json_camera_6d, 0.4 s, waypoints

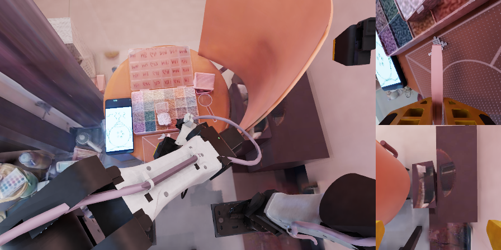R 317 -136 397, -10 -17 98, 99 -8 9, 94. L -64 73 591, -52 -3 86, 77 43 48, 7. Camera 625, 5 -31 -95
{"right": {"position": [0.317, -0.136, 0.397], "rotation": [-0.062, -0.982, -0.178, 0.993, -0.078, 0.088], "gripper": 0.094}, "left": {"position": [-0.064, 0.073, 0.591], "rotation": [0.377, -0.904, 0.200, 0.769, 0.426, 0.477], "gripper": 0.007}}

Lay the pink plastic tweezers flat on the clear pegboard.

{"right": {"position": [0.317, -0.136, 0.397], "rotation": [-0.062, -0.982, -0.178, 0.993, -0.079, 0.088], "gripper": 0.094}, "left": {"position": [-0.044, 0.065, 0.592], "rotation": [0.579, -0.783, 0.228, 0.623, 0.605, 0.495], "gripper": 0.001}}
